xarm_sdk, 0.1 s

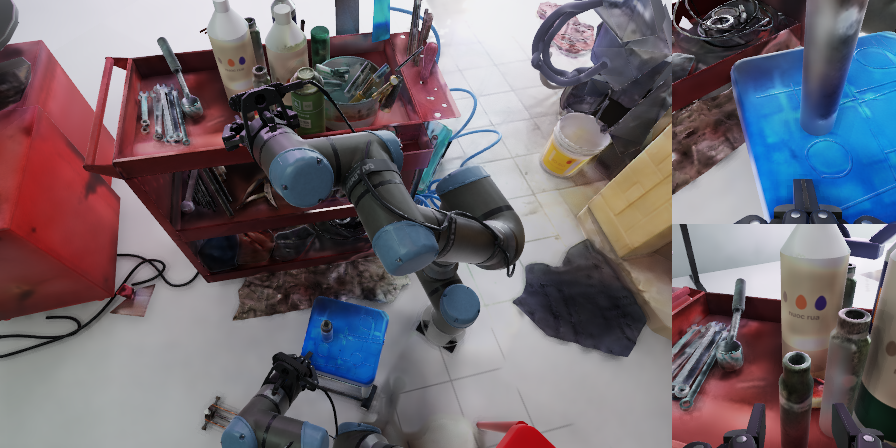R 546 -169 765, 79 -45 -42, -50 -87 0, 48. L 271 68 265, 6 -73 -68, -100 -7 -1, 0. Camera 102 184 1296, 28 -41 -87, -82 -57 0
right.set_servo_cartesian([546.2, -169.3, 764.8, -179.5, -65.3, -30.2])
right.set_gripper_position(465)
left.set_servo_cartesian([270.8, 68.1, 265.4, -179.3, -47.1, -86.3])
left.set_gripper_position(0)

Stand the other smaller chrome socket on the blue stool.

right.set_servo_cartesian([558.1, -176.0, 758.0, -179.6, -65.3, -30.2])
right.set_gripper_position(462)
left.set_servo_cartesian([270.8, 68.2, 265.4, -179.3, -47.1, -86.3])
left.set_gripper_position(4)
